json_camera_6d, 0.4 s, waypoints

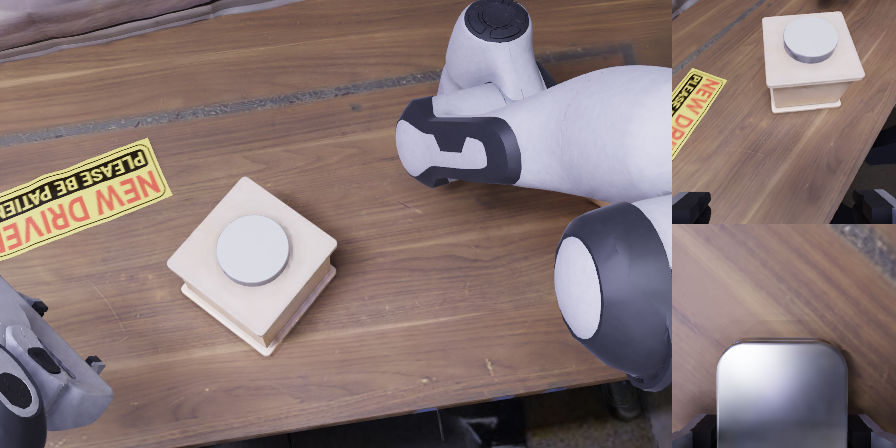R 171 -116 1118, 0 37 93, 63 -73 29, 63. L -280 117 821, 25 9 96, 74 62 -25, 76. Camera 1018, 0 -38 -93
{"right": {"position": [0.171, -0.116, 1.118], "rotation": [-0.780, -0.582, 0.230, 0.625, -0.725, 0.288], "gripper": 0.063}, "left": {"position": [-0.280, 0.117, 0.821], "rotation": [0.625, -0.775, -0.090, 0.738, 0.625, -0.255], "gripper": 0.076}}

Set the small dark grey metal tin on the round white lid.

{"right": {"position": [0.048, -0.066, 0.989], "rotation": [-0.780, -0.580, 0.237, 0.626, -0.722, 0.295], "gripper": 0.059}, "left": {"position": [-0.280, 0.117, 0.821], "rotation": [0.625, -0.775, -0.090, 0.738, 0.624, -0.255], "gripper": 0.078}}
